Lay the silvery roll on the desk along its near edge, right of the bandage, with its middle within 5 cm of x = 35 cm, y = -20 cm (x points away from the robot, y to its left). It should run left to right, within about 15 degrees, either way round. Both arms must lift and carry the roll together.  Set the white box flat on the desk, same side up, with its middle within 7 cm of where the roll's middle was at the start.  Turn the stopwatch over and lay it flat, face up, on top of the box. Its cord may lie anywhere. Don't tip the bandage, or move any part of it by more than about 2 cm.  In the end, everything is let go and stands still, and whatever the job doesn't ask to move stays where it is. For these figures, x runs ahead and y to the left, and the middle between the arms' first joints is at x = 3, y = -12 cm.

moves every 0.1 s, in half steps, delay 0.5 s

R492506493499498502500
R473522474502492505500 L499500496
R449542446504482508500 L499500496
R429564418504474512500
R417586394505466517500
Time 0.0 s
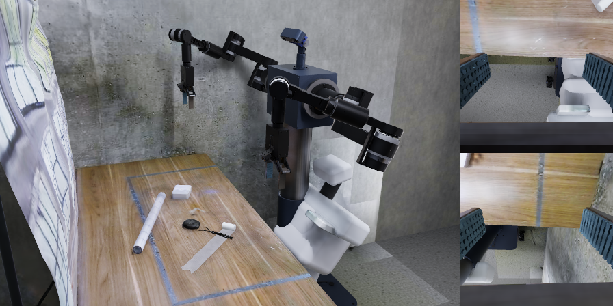C520 R451632778500600501462499593086 L543655590499600499464500593085

R415604374506458519500
R423622358506452519500
R437632342505446521500
R458634330505442521500
R483636326505440521500
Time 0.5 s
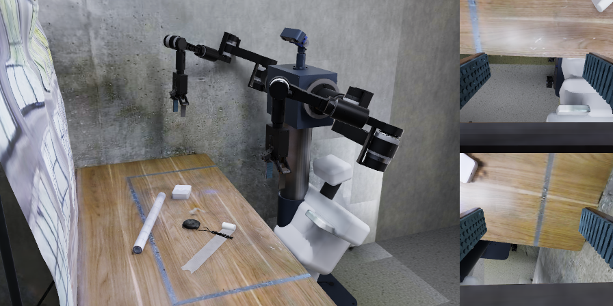C520 R435644761489599501446493584086 L543655590499600499464500593085

R510630328505442521500
R533618336504444518500
R550602354502450513500
R552580376500458511500
R548556407501468509500
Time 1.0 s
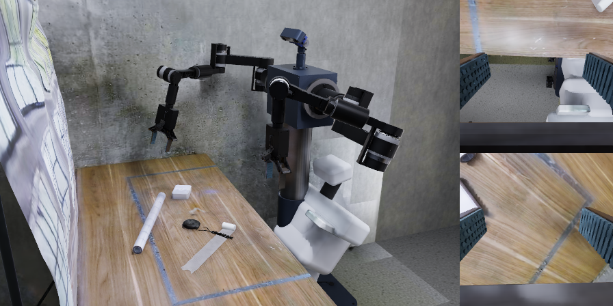C520 R418674725471596496418477552086 L543655590499600499464500593085

R535532444500482506500
R519514477499494502500
R506504494
R506502496
R506500496
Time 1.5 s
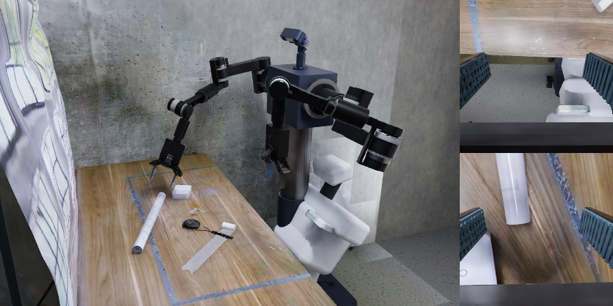C520 R426701686461590482408462509086 L543655590499600499464500593085

R505500498
R508500496
R505500498
hold
L490500499500498500500
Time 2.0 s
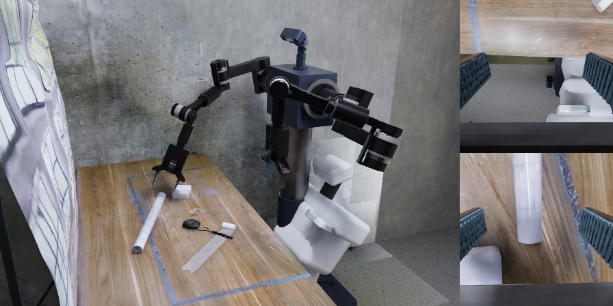C520 R427703684461590481408461507086 L543655590499600499464500593085

L466504494501490504500
L433512491501482509500
L401520491500476511500
L375526494502470513500
L350536498503464516500
L333546504504460518500
L322556517507458522500
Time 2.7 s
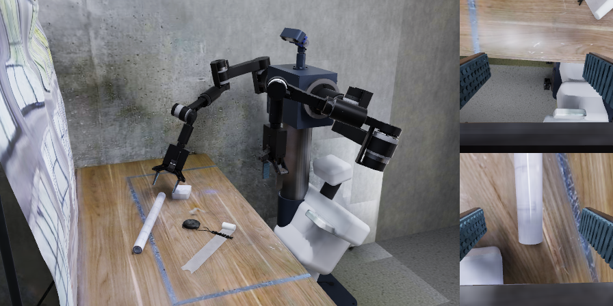C520 R428703683461590481408461507086 L538655590497600499459499591085

L320566529509456522500
L320576542512458521500
L324582559514460522500
L337582572515460522500
L357584581518464521500
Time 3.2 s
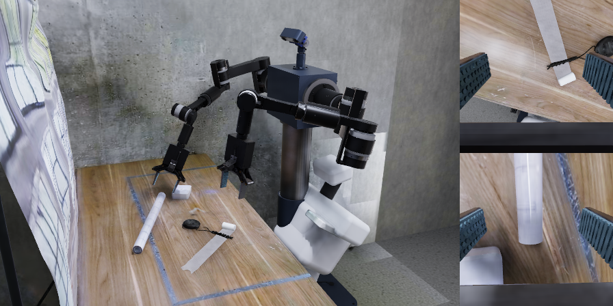C520 R428703683461590481408461507086 L500665589482598499431488571085

L378578586519468519500
L399570587517472517500
L417564585516478514500
L440550572515482512500
L459536556512486508500
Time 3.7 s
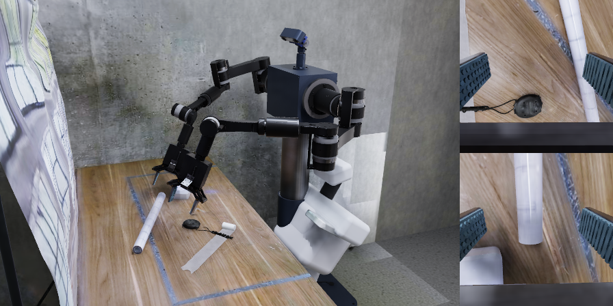C520 R428703683461590481408461507086 L450687604460592500413462531085

L477520534504494506500
L491508514
hold
hold
hold
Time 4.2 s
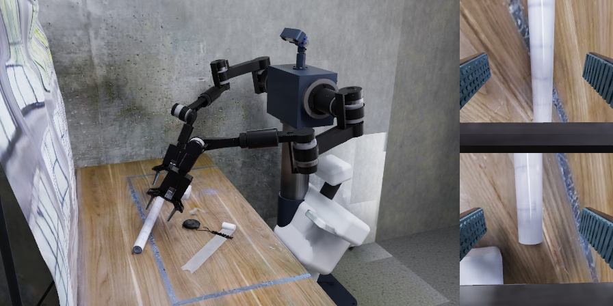C520 R428703683461590481408461507086 L429702623449586503414449505085

hold
R499510497 L494508498
R498518493 L488516498
R497522490500498500495 L487518500502498501495
R496522492500496500495 L489518502502498501495
R494522494500498500495 L489520502500500500495
R493522495500500500490 L488520504500500500490
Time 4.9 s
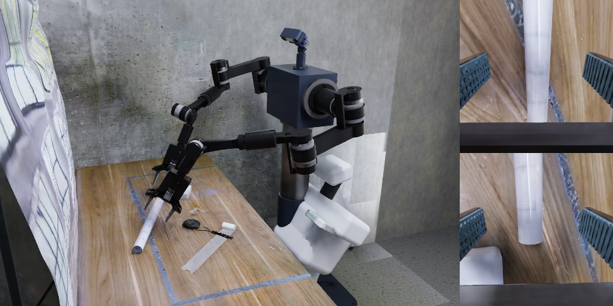C520 R428703683461590481408461507086 L428703625448585503415448505085

R499512496501500498490 L492510504500500500490
R497512497501500498490 L493510502501500498490
R493514495500500500490 L491514501500500500490
R497512497500498500490 L494512504500500500490
R499512496500498500490 L495512502500500500490
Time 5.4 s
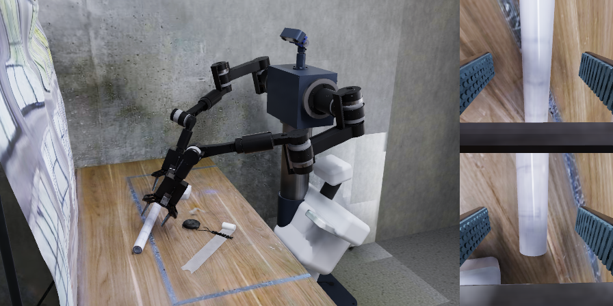C520 R426708681461590480408461505080 L425708624447585502415447504079

R495514496500500500490 L492512504502500501490
R497510497500500500490 L493510502500500500490
R499508497500500500491 L496508501500500500492
R497508497 L495506502
R499506497500500500490 L497504501500500500490
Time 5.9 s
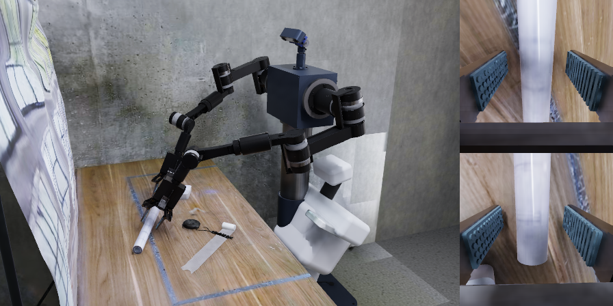C520 R424712681461590481408461504056 L422711624447585502415447504056

R501502498500500500495 L499502502500500500495
R500500500500500500490 L499500502500500500490
R500500500500500500490 L499500502500500500490
R500498500500500500495 L502500501500500500495
R499500502500500500495 L500500500500500500495
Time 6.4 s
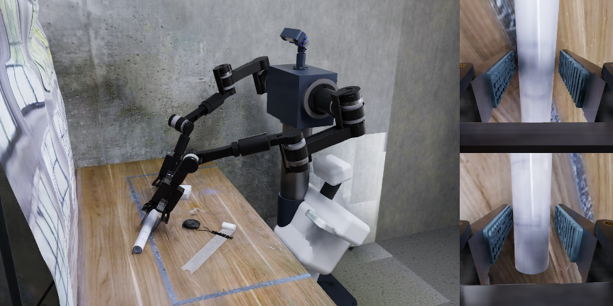C520 R424714680461590481408461504043 L421713624447585503415447504044

R500490500500500500495 L501490498500500500495
R500480500500500500505 L499480502500500500505
R500474500 L499474497
R500472500 L500472500
R500482500 L501484498
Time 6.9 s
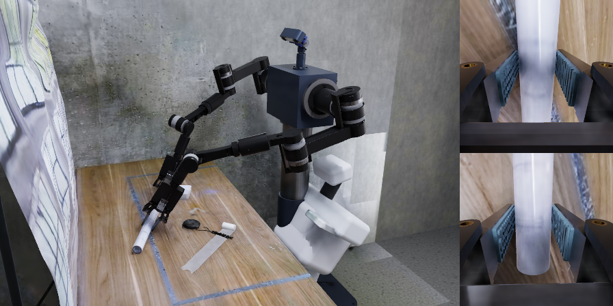C520 R424714680461590481408461505036 L421713625447585503415447504037

R500494500 L501496498
hold
hold
hold
R501488503 L501488503
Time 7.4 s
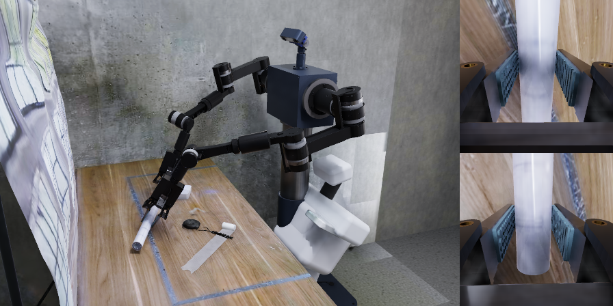C520 R424709680461590481408461504036 L421709625447585503415447504037

R502476505 L505476504
R501480503 L504480501501500498500
R506484508501498498500 L509484505501500496500
R510484514499498496500 L514482514501498496500
R504486512 L511488510
R508492513501498496500 L513492511499498497500
R513494517501496496500 L519494513499498496500
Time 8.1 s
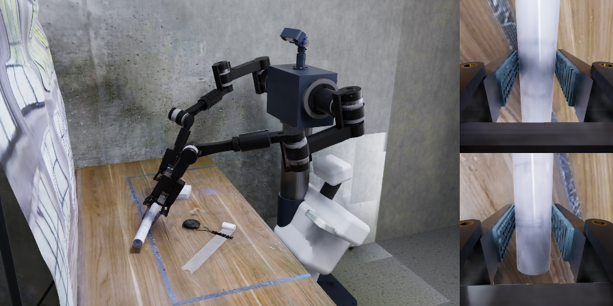C520 R425706681461590481408461504036 L422706625448585503415448504036

R514494520499498496500 L520494516499498496500
R512494521499498496500 L519494517499498496500
R506496513 L511496510
R508500513501498496500 L514500509499498496500
R513500517500498494500 L520500516500498494500
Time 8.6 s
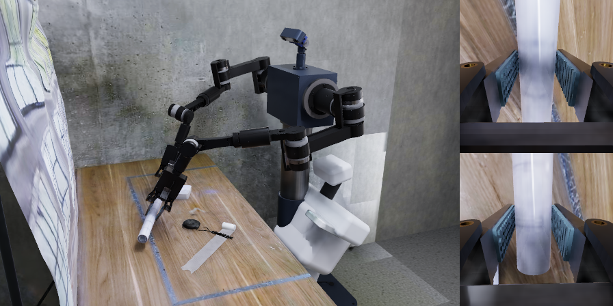C520 R428703684465591480407464503036 L426703628451587502413451502036

R514498520499498496500 L521500518499496496500
R514500520499496496500 L521498518499496496500
R508500513 L514500509
R509500512501498496500 L513500511499500496500
R513500517499498496500 L517500517499498496500
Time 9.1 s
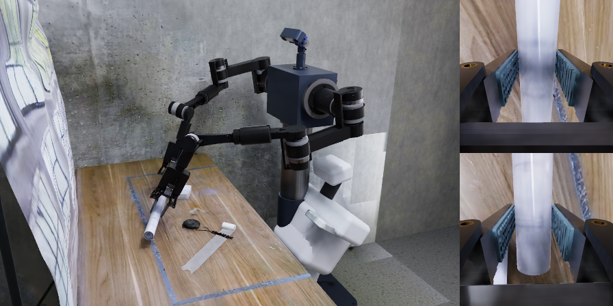C520 R431702688469593479405468501036 L431702632455589501411455500036

R517500519499498496500 L520500520499498496500
R516500521500498494500 L521500518499498496500
R508500513 L513500511
R509500512501498498500 L513500511501498496500
R514500515501498496500 L520500516500498494500
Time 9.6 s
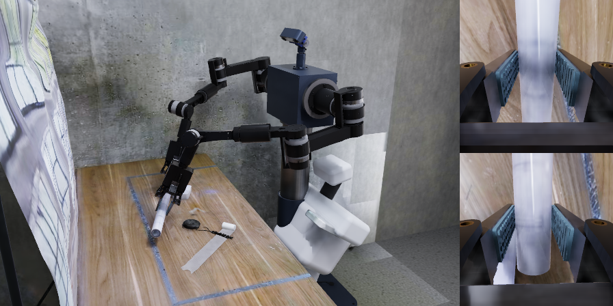C520 R434702691473594478404472499036 L435702636458591500409458498036

R517500519500496494500 L521500518499496496500
R516500521500496494500 L520498520499496496500
R510500514 L513500511
R509500512 L512500513501500496500
R514500515499498496500 L519500517501498496500
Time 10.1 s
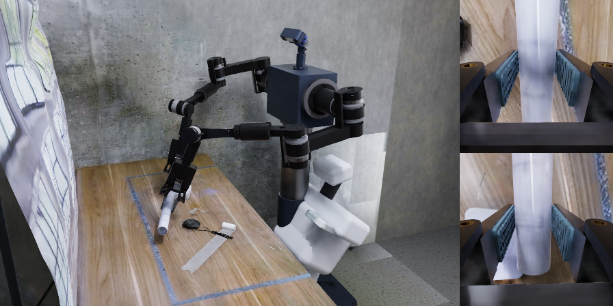C520 R438702696477595478403476497036 L440702640462593499408462496036

R514500520500496494500 L521500518499496496500
R514498520502498494500 L520500516499498496500
R509500512 L513498511
R511500512499498497500 L512500513501498496500
R516500516499498496500 L517500517500498494500
